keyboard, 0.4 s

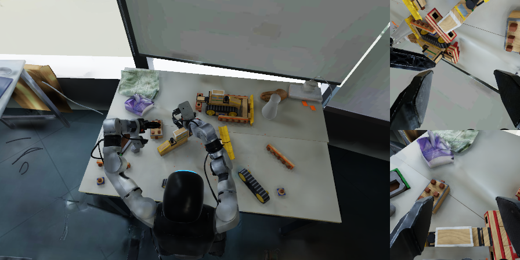R -66 907 611, -47 52 71, 85 5 53, 63. L -182 898 551, 62 66 43, -78 57 25, 63. Camera 1107, 0 86 51, 100 0 0

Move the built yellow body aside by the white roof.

R> a2 L> x1
